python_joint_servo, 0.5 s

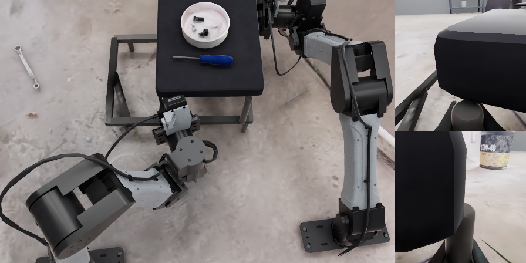R joints 1 144 98 46 -77 0, 552 -132 147, 19 98 0, 98 -19 0, 15. L joints -60 108 40 67 -73 -1, 328 71 164, 97 24 -1, 24 -97 0, 14. Camera -39 39 883, 36 -4 -93, -13 -99 -1
right.servo_j([0.024, 2.507, 1.712, 0.794, -1.352, 0.003])
right.gripper.move(0.015)
left.servo_j([-1.040, 1.886, 0.699, 1.161, -1.279, -0.026])
left.gripper.move(0.014)

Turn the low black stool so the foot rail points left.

right.servo_j([0.032, 2.541, 1.693, 0.758, -1.367, 0.025])
right.gripper.move(0.000)
left.servo_j([-1.042, 1.967, 0.685, 1.183, -1.303, 0.033])
left.gripper.move(0.000)
